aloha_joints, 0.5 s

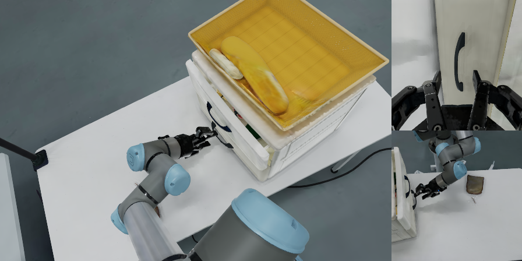R joints 140 -103 -123 -61 42 -339, 518 111 119, 45 -63 -64, 38 -51 77, 54. Camera 149 0 1053, 39 16 -91, 6 -99 -15
[2.448, -1.792, -2.141, -1.062, 0.726, -5.916, 0.62]

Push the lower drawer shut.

[2.461, -1.774, -2.131, -1.098, 0.736, -5.899, 1.00]
